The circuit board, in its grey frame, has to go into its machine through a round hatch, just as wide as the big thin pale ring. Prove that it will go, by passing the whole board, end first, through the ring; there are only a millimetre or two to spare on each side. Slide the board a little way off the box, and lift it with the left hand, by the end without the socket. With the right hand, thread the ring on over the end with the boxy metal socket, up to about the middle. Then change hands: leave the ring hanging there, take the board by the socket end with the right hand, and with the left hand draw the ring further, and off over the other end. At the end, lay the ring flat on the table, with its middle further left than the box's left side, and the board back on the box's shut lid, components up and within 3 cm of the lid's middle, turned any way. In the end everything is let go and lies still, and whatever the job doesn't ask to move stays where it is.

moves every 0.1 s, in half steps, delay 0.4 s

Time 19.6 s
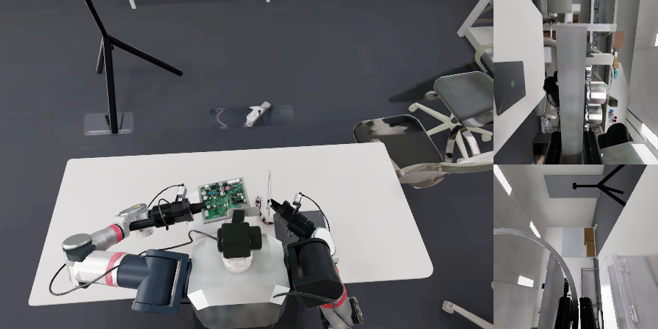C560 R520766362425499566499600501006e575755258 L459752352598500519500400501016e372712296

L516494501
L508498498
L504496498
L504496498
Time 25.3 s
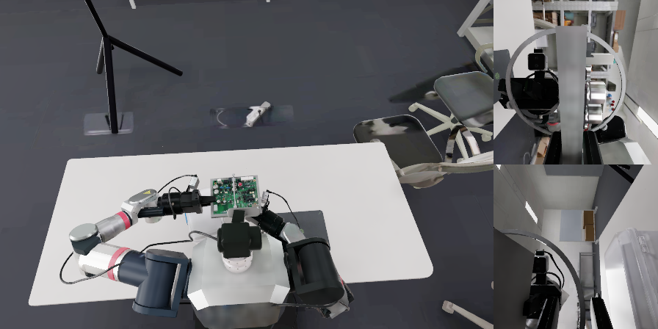C560 R488767361416500555501600502028e572761271 L469745354600499507499400500016e374713303

R600480496500478500500
R572454498500486500500
R544428501500494500500
R512416497
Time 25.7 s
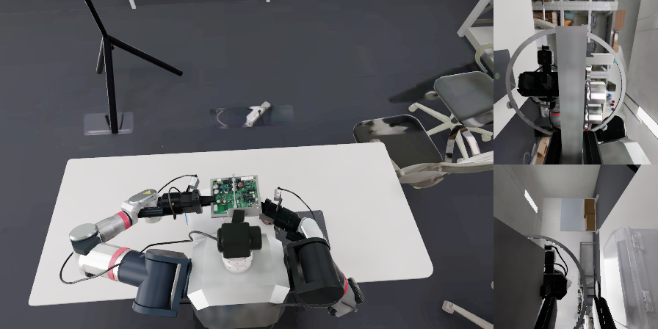C560 R503765360410500545500600502033e581757272 L469745354600499507499400500016e374713303

R500418500
R490446499
R488474501
R492492502
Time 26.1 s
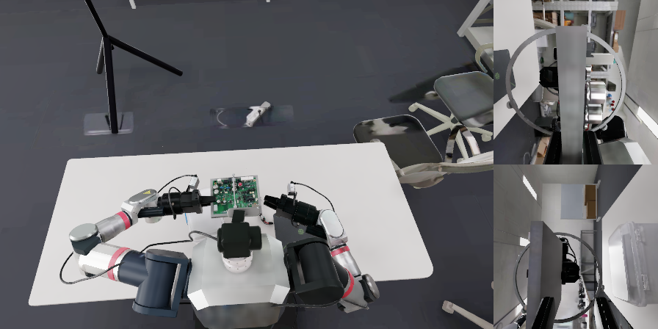C560 R516754359407500536500600501035e591751275 L469745354600499507499400500016e374713303

R498496500
hold
hold
R494500502
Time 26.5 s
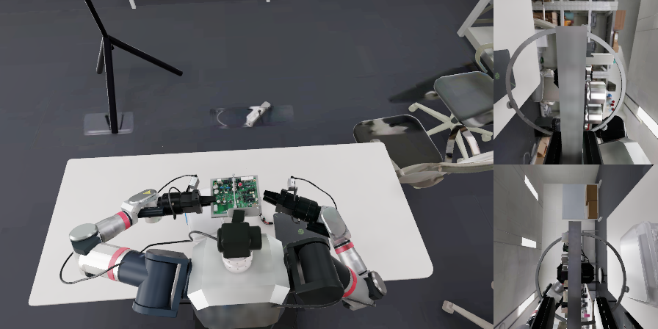C560 R514745359407500536500600501035e595748276 L469745354600499507499400500016e374713303

R488500501
R480500505
R474498506
R474498504
R476498503500498500500
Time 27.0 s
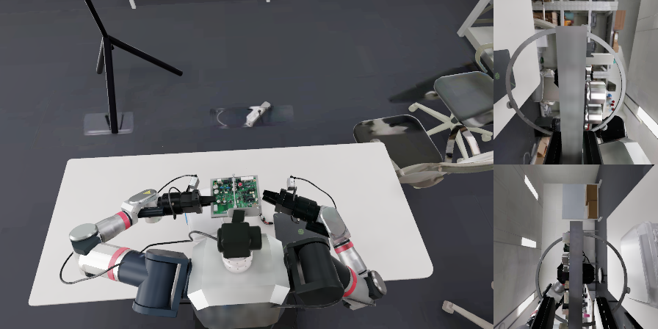C560 R513745360407500536500600501035e595748277 L469745354600499507499400500016e374713303

R484500501
R490498501
R496500500502500500465
R500500500502498500465
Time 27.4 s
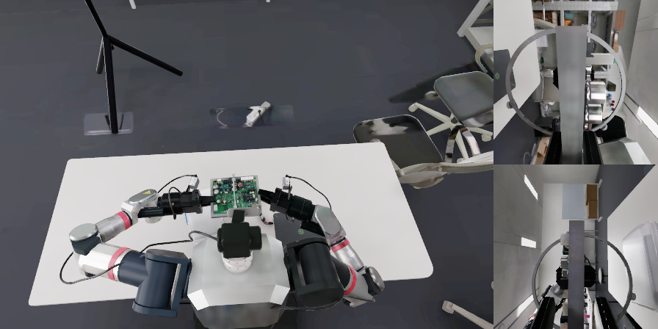C560 R508745361407500536500600501035e594749280 L469745354600499507499400500016e374713303

R500500500500498500479
R500498500500500500486
R500498500500500500486
R500498500500500500486
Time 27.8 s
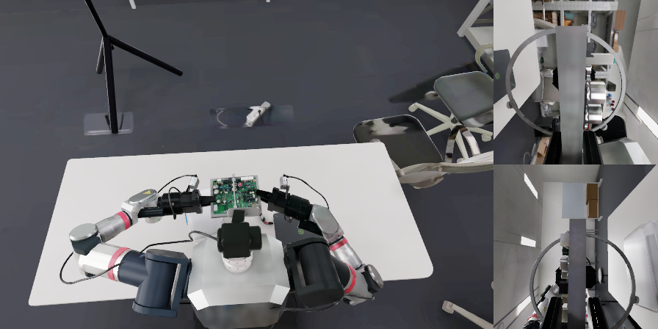C560 R507745361406500535500600502019e594749281 L469745354600499507499400500016e374713303

hold
hold
hold
hold
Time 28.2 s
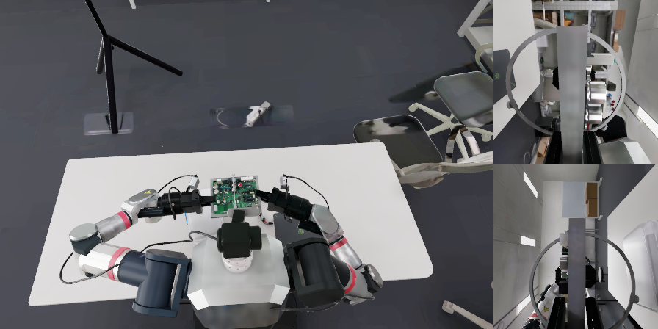C560 R506745361406500535500600502015e594749281 L469745354600499507499400500016e374713303

L500500500500500500522
L500500500500500500522
L498502500500500502517
L494504502
L476506497
L458508492
L452530491500488500500
L457548489500476500500
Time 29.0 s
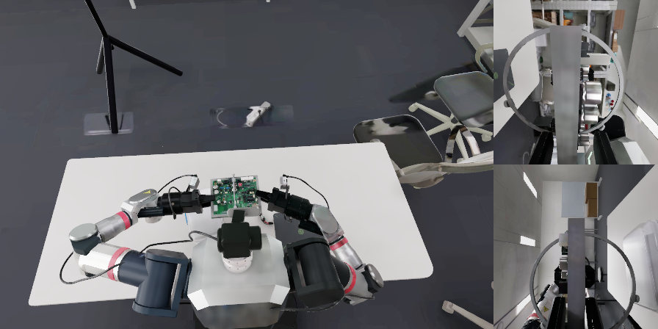C560 R507745361406500535501600502015e594749281 L469744354600499507499400500036e374713303

L486570493496466502500
L516580499496460502500
L550574503496476500500
L570564508496490500500
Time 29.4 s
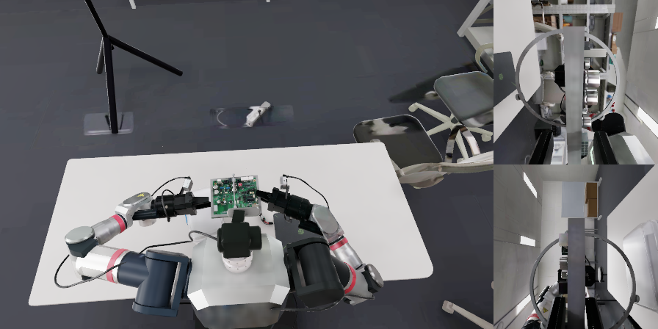C560 R507745361406500535501600502015e594749281 L461747352599498512498400498036e373713299

L579540515
L577524513
L557512511
L540510506
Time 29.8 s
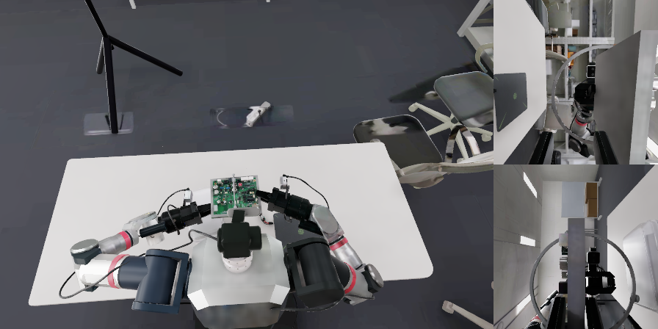C560 R507745361406500535501600502015e594749281 L467762353595499532499400500036e375723293

L520508503
L506504500
L500504500
L500506500
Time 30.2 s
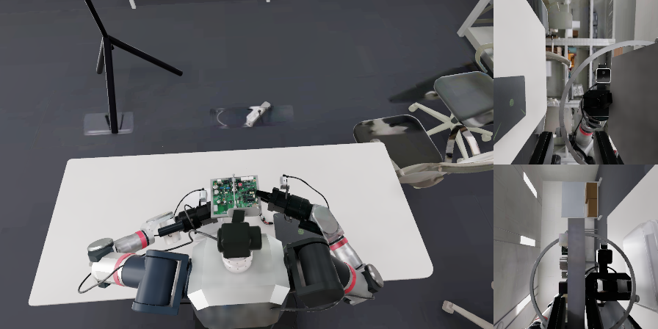C560 R507745361406500535501600502015e594749281 L480766356594499533499400500036e381733297

L498506500
L498504498
hold
hold
L510504503
